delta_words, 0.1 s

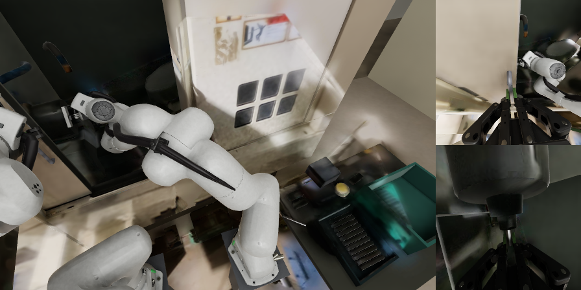R -579 696 777, -56 55 62, -23 -82 52, 15. L -516 444 392, -41 58 70, 87 0 50, 11. Camera 1049, 0 77 63, 100 0 0

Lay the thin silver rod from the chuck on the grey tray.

R right 23 away 10 tipaway 0 close 14 L left 2 up 2 near 2 tipaway 0 close 11
